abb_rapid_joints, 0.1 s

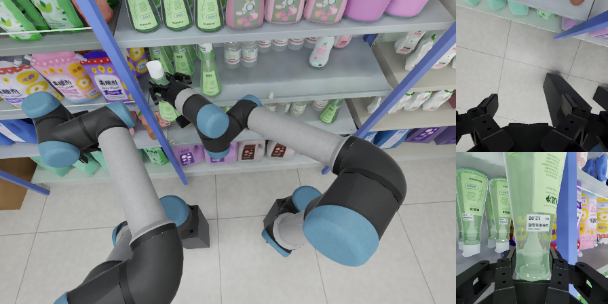R joints -136 -97 117 -187 -96 182, 346 228 493, 77 59 -22, -60 80 1, 41. L joints -155 -120 117 -86 -89 11, 189 490 301, -2 0 -100, 25 -97 -1, 85. Camera -199 38 1029, 45 -1 -89, -7 -100 -2
T_ROB_R: MoveAbsJ [-136.5,-96.7,116.6,-187.2,-96.0,182.2], vmax, fine, tool0;
T_ROB_R: g_MoveTo 40.8;
T_ROB_L: MoveAbsJ [-154.9,-120.2,117.4,-86.2,-89.4,10.9], vmax, fine, tool0;
T_ROB_L: g_MoveTo 85.0;

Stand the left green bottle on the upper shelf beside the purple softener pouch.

T_ROB_R: MoveAbsJ [-143.6,-90.1,110.3,-187.2,-84.0,179.7], vmax, fine, tool0;
T_ROB_R: g_MoveTo 0.8;
